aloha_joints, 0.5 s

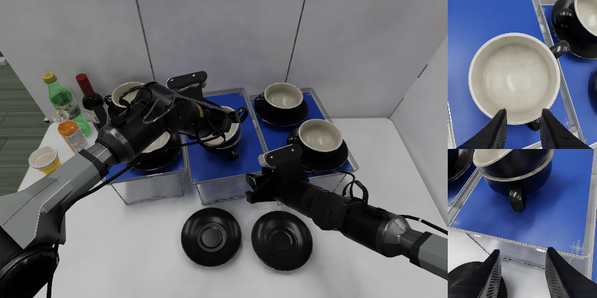R joints 37 88 -46 41 -2 -31, 345 -66 191, 67 48 -56, 48 -86 -16, 36. L joints -35 104 -99 5 50 -37, 423 32 266, 53 -31 -79, -9 -95 32, 28. Camera 1 8 732, 61 0 -79, 0 -100 0
[-0.607, 1.822, -1.731, 0.082, 0.873, -0.644, 0.27, 0.645, 1.535, -0.800, 0.720, -0.028, -0.550, 0.36]

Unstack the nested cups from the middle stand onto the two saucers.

[-0.644, 1.979, -1.949, 0.098, 0.937, -0.718, 0.28, 0.698, 1.692, -0.861, 0.485, -0.268, -0.394, 0.36]
